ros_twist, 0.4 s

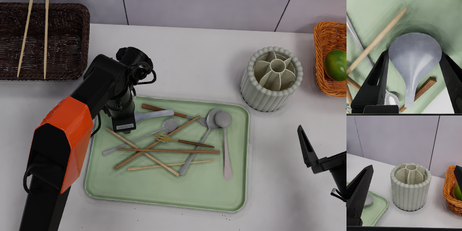R 313 -249 235, 92 38 7, 38 -93 2, 97. L 374 158 18, 0 0 -100, 97 22 0, 59. Camera 71 27 925, 33 2 -94, 5 -100 0

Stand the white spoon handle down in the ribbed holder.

right_twist: {linear: {x: 0.000, y: 0.000, z: 0.000}, angular: {x: 0.00, y: 0.00, z: 0.00}}
right_gripper: {position: 0.097}
left_twist: {linear: {x: -0.001, y: -0.002, z: 0.091}, angular: {x: 0.00, y: -0.03, z: -0.04}}
left_gripper: {position: 0.017}
